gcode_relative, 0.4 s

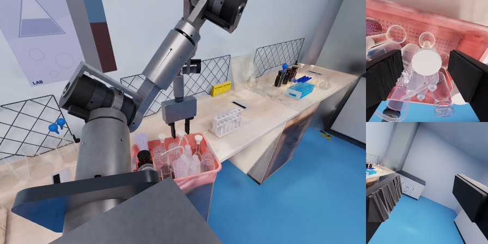R 219 -512 741, 99 6 12, 0 -89 46, 72. L 402 567 166, -2 -6 -100, 99 -14 -1, 59. Base. Head 55 35. Camera 56 46 665, 47 67 -57, 82 -57 0

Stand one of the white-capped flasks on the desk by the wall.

T2 G91 G1 X-1.2 Y-0.3 Z-8.5 A-0.1 B0.3 C0.0 S52.8
